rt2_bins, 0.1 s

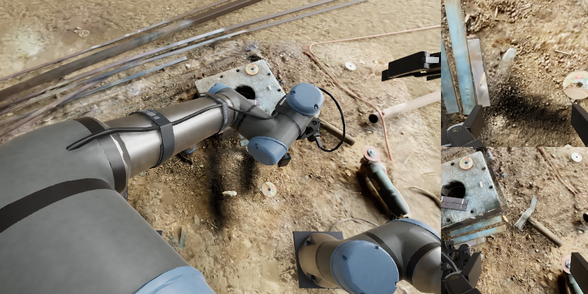R 375 -355 478, 46 1 -89, 3 -100 1, 88. L 343 -157 137, 0 0 -100, -98 -22 0, 87. Camera 76 25 813, 38 0 -92, 1 -100 0

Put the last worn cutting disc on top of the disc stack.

0 128 128 128 128 128 128 0 108 127 119 128 128 128 0
